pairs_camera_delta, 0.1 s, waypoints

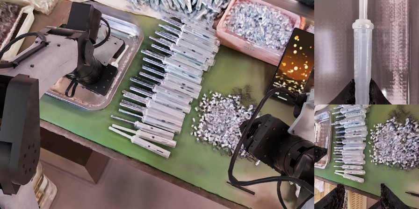R 165 48 660, -32 -26 91, 77 49 41, 40. L -128 -49 894, 14 21 97, 88 42 -22, 15. Camera 813, 0 -41 -91

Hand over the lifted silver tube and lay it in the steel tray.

R: position x=-1 y=+1 z=+1 rotation rx=-0.5 ry=-0.4 rz=-0.3 grip=+1 | L: position x=-3 y=+7 z=+14 rotation rx=-2.0 ry=-1.9 rz=+0.3 grip=-15
